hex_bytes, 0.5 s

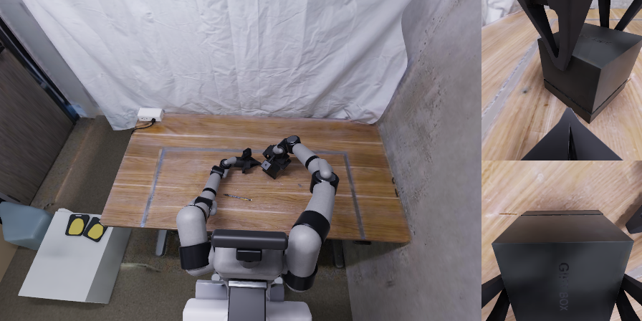R 167 1126 689, -1 100 2, -74 -2 67, 89. L 84 1160 709, 96 26 6, 7 0 -100, 0. Camera 1196, -1 85 53, 100 1 0

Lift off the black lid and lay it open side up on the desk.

80A82083D82B80D7F725E8628328DA800800800FFF
